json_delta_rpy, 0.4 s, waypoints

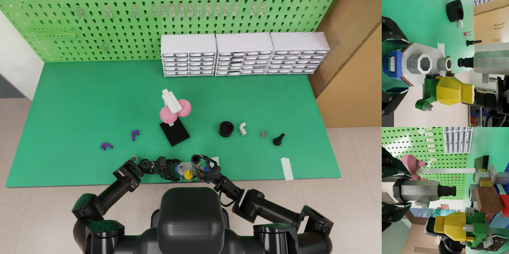R 375 -31 210, 68 73 4, -73 68 -2, 45. L 375 43 28, 1 -91 -41, -100 -1 0, 77. Camera 28 -7 1248, 45 0 -89, 0 -100 0

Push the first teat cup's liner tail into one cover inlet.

{"right": {"position": {"x": -0.4, "y": 0.9, "z": -8.0}, "rotation": {"roll": 0.0, "pitch": 0.1, "yaw": 0.2}, "grip": 0.28}, "left": {"position": {"x": 1.7, "y": -8.4, "z": -3.3}, "rotation": {"roll": 0.0, "pitch": -0.4, "yaw": 0.0}, "grip": 0.40}}
